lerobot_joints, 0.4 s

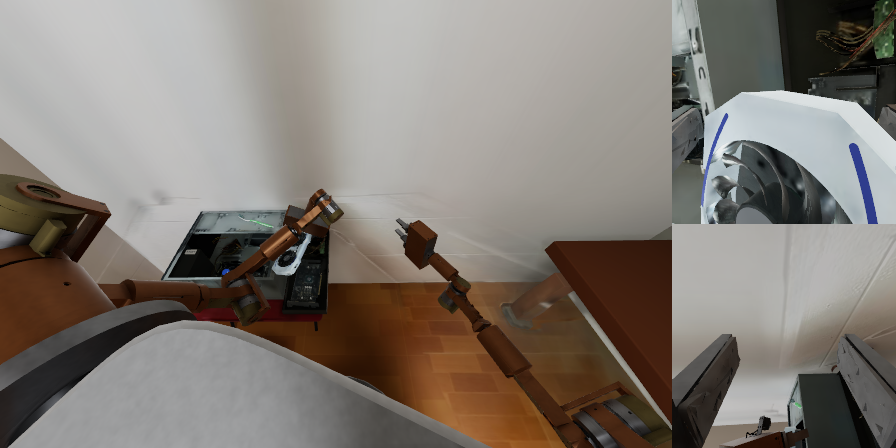R joints 135 -96 -118 -48 137 14 -29, 705 41 277, 64 76 -10, -4 -10 -99, 44. L joints 50 102 -78 -79 18 117 -37, 574 393 228, 9 41 -91, 26 -89 -38, 78. Base. Head 23 49. Camera 114 22 919, 60 28 -75, 38 -92 -4
{"right_j1.pos": 134.6, "right_j2.pos": -95.5, "right_j3.pos": -118.1, "right_j4.pos": -47.7, "right_j5.pos": 137.1, "right_j6.pos": 14.3, "right_j7.pos": -28.8, "right_grip.pos": 53, "left_j1.pos": 49.7, "left_j2.pos": 101.7, "left_j3.pos": -78.0, "left_j4.pos": -79.4, "left_j5.pos": 18.5, "left_j6.pos": 116.6, "left_j7.pos": -36.8, "left_grip.pos": 93, "forward.pos": 0.0, "left.pos": 0.0, "turn_left.pos": 0.0, "pan.pos": 22.8, "tilt.pos": 48.8}

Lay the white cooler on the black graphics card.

{"right_j1.pos": 134.6, "right_j2.pos": -95.5, "right_j3.pos": -118.1, "right_j4.pos": -47.7, "right_j5.pos": 137.1, "right_j6.pos": 14.3, "right_j7.pos": -28.8, "right_grip.pos": 52, "left_j1.pos": 46.5, "left_j2.pos": 102.0, "left_j3.pos": -76.5, "left_j4.pos": -74.0, "left_j5.pos": 15.2, "left_j6.pos": 117.4, "left_j7.pos": -45.3, "left_grip.pos": 44, "forward.pos": 0.0, "left.pos": 0.0, "turn_left.pos": 0.0, "pan.pos": 22.8, "tilt.pos": 48.7}
